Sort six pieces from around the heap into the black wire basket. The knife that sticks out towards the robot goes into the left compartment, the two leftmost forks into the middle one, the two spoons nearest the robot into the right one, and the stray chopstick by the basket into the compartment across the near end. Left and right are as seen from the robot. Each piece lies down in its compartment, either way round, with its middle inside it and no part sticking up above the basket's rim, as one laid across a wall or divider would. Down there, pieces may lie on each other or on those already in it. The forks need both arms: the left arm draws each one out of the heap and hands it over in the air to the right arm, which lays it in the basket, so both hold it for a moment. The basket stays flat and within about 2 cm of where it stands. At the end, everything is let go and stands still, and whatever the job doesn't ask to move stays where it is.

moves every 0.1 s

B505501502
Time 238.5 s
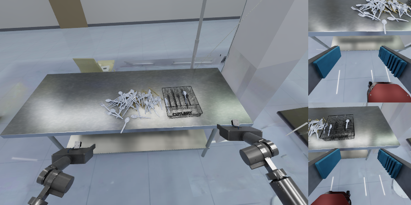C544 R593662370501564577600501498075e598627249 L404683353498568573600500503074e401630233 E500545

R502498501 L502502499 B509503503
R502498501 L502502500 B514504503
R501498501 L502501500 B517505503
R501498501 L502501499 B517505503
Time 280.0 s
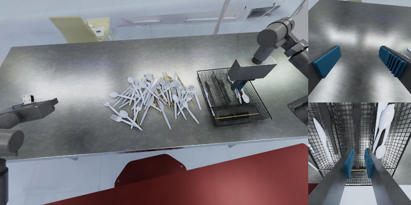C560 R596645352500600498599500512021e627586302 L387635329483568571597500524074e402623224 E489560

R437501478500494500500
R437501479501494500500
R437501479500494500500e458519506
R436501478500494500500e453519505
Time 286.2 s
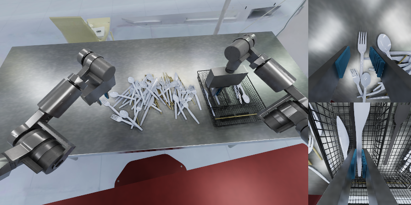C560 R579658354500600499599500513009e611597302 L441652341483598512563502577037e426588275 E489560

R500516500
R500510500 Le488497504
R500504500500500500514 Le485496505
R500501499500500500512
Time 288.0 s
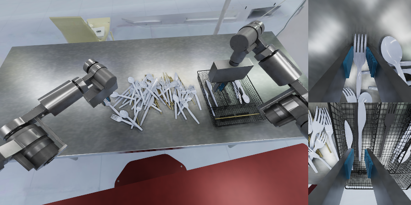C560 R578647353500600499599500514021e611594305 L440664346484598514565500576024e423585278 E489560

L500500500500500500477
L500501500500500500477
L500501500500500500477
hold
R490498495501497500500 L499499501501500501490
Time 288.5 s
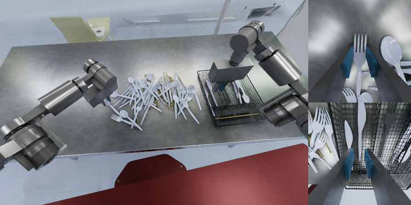C560 R578646353500600499599500515021e610594305 L440664346484598514565500576024e423584278 E489560

R479496491502494500500 L498498501501500502490
R464495484504489501500 L493497505501500502490
R452492478506485502500 L489496509502500502490
R446491474507484502500 L490489508
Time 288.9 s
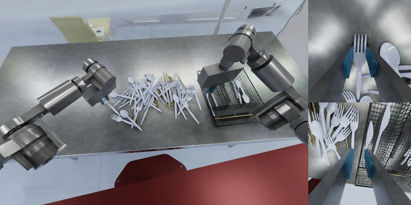C560 R561642346497600507595500532021e604597304 L437662348481597516565500576024e422584278 E489560

R442490473507483502500 L491480507
R440490472506481503500e464511496 L501474496499498499490
R439489472506481504500e462510494 L511472485498496498490
R439489472507482505505 L519479473496493496490
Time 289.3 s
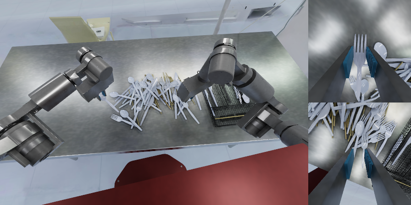C560 R535637333490598515583500556023e590600302 L439650345482598513561500579024e420583279 E489560

R440489472506482505505 L526485464495491494490e497509496
R440490472505482505500 L529488461495491493490e498512495
R439489472506482505500 L529488461496491493490
R440489472506482505500 L529489460496490493490
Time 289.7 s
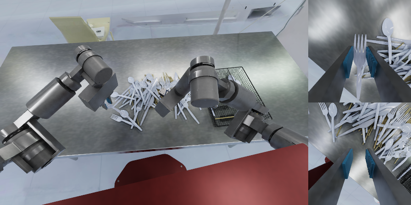C560 R510633320478596518564500576025e576600300 L451644329491599505548499588024e421588276 E489560

R440488472505482506500 L529488461496490493490
R443489474504483506500 L523491468496493495490e503508495
R447490475503484506500 L518494476497495496490e499504498
R460492481502488505505 L508497488499498498490
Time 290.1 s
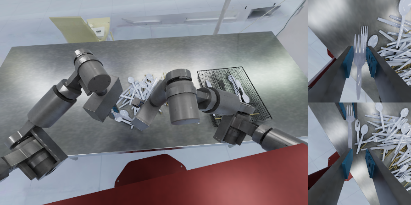C560 R486628309464592517544501590027e565596299 L461640317500600500538500592024e423591274 E489560

R473495487502492503505 L501500497
R487498494501496501500e496493504
R497500499e502495506 Le496498502
Le496498502
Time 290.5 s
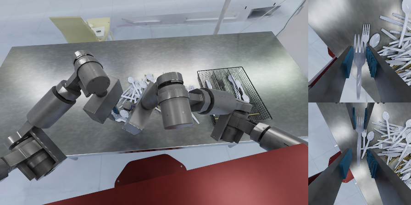C560 R481627306462591516539500592030e562594299 L461641315499600499539501592024e422592274 E489560

hold
hold
hold
R497506501
R494512503500501500500
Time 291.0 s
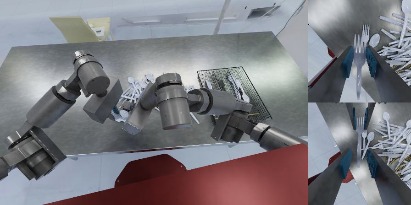C560 R480628307462591516539500592030e562594299 L461641315499600499539501592024e422591274 E489560

R492516503500502501496
R491518503500502501500
R494514503e502498503
R496509502e502496505
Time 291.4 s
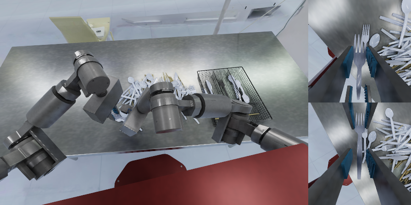C560 R477635307462591516541501591027e563595298 L461641315499600499539501592024e422591274 E489560

R499505501500500499474
R500502500500500500474
R500501500500500500491
R500500499500500500492
R500500500500500500492
hold
L500501500500500500514
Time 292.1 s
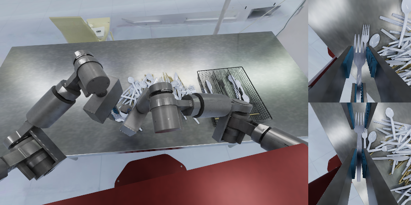C560 R477636308462591516541501591009e563595299 L461641315499600499539501592025e422591274 E489560

L500500500500500500513
R505501498 L498497502500500500508
R510501496 L496494503
R520501498500503500492 L491501508e488493506
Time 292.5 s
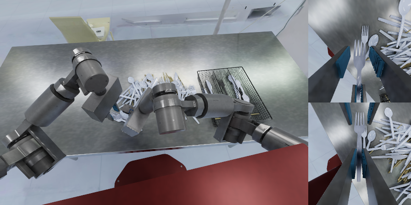C560 R480635307462591517542500591009e566596299 L460639317500600500539500592036e421590275 E489560

R530502501501505501492 L487509513500499500500e485494505
R542504510501508502492 L487520515
R550506518501511502492 L490529514500498500500
R555507524502513502492 L494525509
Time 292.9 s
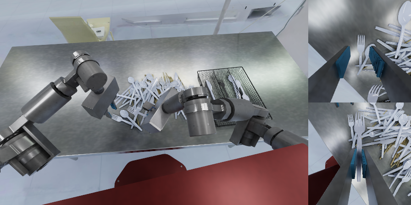C560 R498636313462589524554500584009e581602298 L455647323500600500537500593036e417590275 E489560

R558507527502515503492 L497519504
R558507528502515502492 L499509501
R558506528502515502492 L500502500
R559506528503515502492
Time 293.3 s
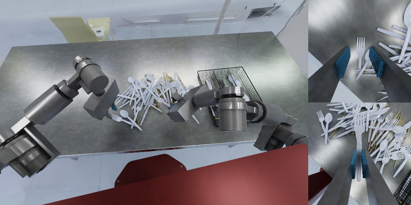C560 R523639325465587536571500570009e603607293 L455651323500600500536500593036e416591275 E489560

R559507528503515502492e545509472
R559507528503515502492e541507469
R559507527502515502492
R559506527503515502492
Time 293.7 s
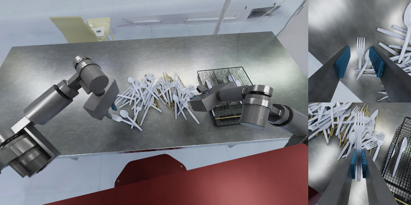C560 R548641338471584547586500552009e622608282 L455651323500600500536500593036e416591275 E489560

R559506527503515502492
R560507527503515501492
R559506527503515501492e521498474
R558506526503515501492e516499476
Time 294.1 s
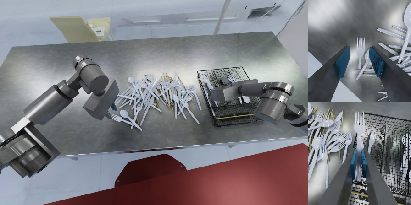C560 R574643351482580556595500531009e635605271 L455651323500600500536500593036e416591275 E489560

R556507526503515501492
R547513521503512500492
R538516517502509500492
R523522510501505500492
